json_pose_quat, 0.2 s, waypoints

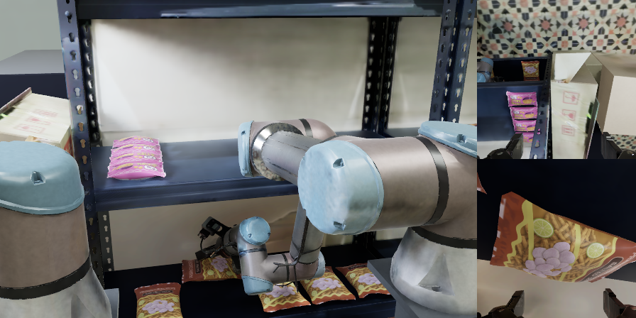R 796 -47 70, 75 27 -60, -35 94 -1, 88. L 371 327 834, 45 0 -89, 2 100 1, 87. Camera -526 140 820, 93 -19 -31, -20 -98 0
{"right": {"position": [0.796, -0.047, 0.070], "rotation": [0.443, -0.158, 0.879, 0.076], "gripper": 0.088}, "left": {"position": [0.371, 0.327, 0.834], "rotation": [0.230, 0.010, 0.973, 0.000], "gripper": 0.087}}

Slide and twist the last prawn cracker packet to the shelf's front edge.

{"right": {"position": [0.795, -0.047, 0.061], "rotation": [0.442, -0.163, 0.878, 0.079]}, "left": {"gripper": 0.088}}
